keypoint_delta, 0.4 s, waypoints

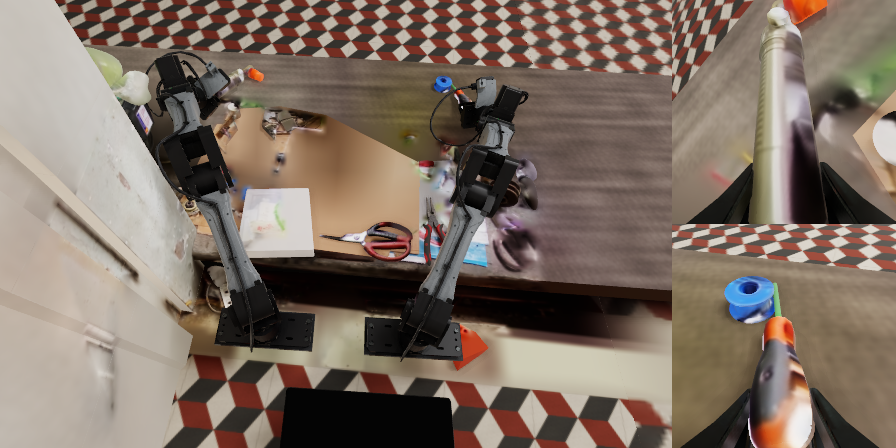R 404 812 851, -16 45 88, 98 -1 18, 35. L -351 778 843, 10 63 77, 69 51 -51, 38. Camera 839, 1 88 48, 100 -1 0

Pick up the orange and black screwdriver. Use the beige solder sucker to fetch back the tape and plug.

R497495498525500503455502492 L510492495477484516529524478
